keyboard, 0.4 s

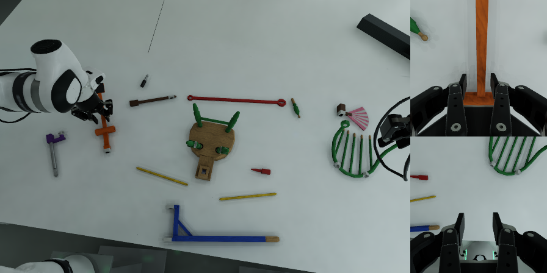R 424 446 212, 0 100 1, 100 0 -9, 39. L -384 727 436, -1 100 0, 97 1 26, 40. Camera 756, 1 89 45, 100 -1 0

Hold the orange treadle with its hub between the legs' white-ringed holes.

L> f1 x1
